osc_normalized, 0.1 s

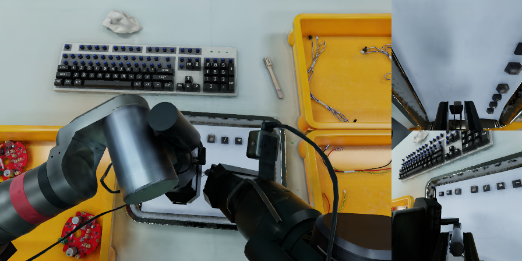R 200 -38 134, 52 39 -76, -7 -87 -50, 14. L 204 11 64, -2 -28 -96, 100 -9 0, 16. Camera 139 4 604, 29 1 -96, 0 -100 -1

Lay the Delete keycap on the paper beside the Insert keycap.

[-0.004, -0.010, 0.016, 0.000, 0.000, 0.000, 1.00, 0.001, 0.004, -0.008, 0.000, 0.000, 0.000, 1.00]
